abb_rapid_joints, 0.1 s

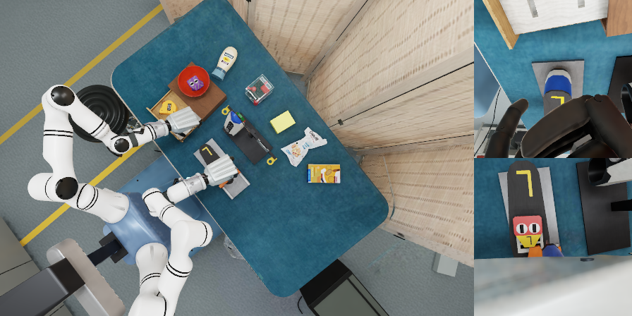R joints 114 -96 24 -96 44 105 -49, 399 -21 210, 13 19 -97, 99 -12 10, 21, tips -30 86 132, -35 121 133, -30 80 72, -46 83 66, -64 89 60. L joints -45 -67 -24 -126 10 62 64, 382 190 155, -12 -49 -86, 99 -11 -7, 57, tips 35 66 138, 39 137 135, 32 81 71, 49 85 65, 65 90 57. Camera 438 -59 1235, 2 3 -100, 78 -63 -1
T_ROB_R: MoveAbsJ [113.7,-96.5,24.1,-96.4,43.8,104.7,-49.0], vmax, fine, tool0;
T_ROB_R: g_MoveTo 21.3;
T_ROB_R: Set_thumb [-29.9,85.6,132.0];
T_ROB_R: Set_index [-34.9,120.8,133.4];
T_ROB_R: Set_middle [-29.6,79.8,72.3];
T_ROB_R: Set_ring [-46.4,83.3,66.5];
T_ROB_R: Set_little [-63.8,88.8,60.0];
T_ROB_L: MoveAbsJ [-44.8,-67.3,-24.4,-125.6,9.9,61.8,63.8], vmax, fine, tool0;
T_ROB_L: g_MoveTo 57.0;
T_ROB_L: Set_thumb [35.3,65.6,137.5];
T_ROB_L: Set_index [39.2,137.2,135.4];
T_ROB_L: Set_middle [32.0,80.8,71.4];
T_ROB_L: Set_ring [49.1,85.4,65.0];
T_ROB_L: Set_little [65.5,90.3,57.5];

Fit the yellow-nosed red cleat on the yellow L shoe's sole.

T_ROB_R: MoveAbsJ [107.6,-88.8,21.5,-101.0,39.5,97.8,-50.2], vmax, fine, tool0;
T_ROB_R: g_MoveTo 0.0;
T_ROB_R: Set_thumb [-30.0,84.9,132.4];
T_ROB_R: Set_index [-34.8,120.0,133.1];
T_ROB_R: Set_middle [-29.5,79.8,72.2];
T_ROB_L: g_MoveTo 63.5;
T_ROB_L: Set_thumb [35.2,65.9,137.5];
T_ROB_L: Set_index [39.2,136.9,135.4];
T_ROB_L: Set_middle [32.1,80.8,71.5];
T_ROB_L: Set_ring [49.1,85.4,65.1];
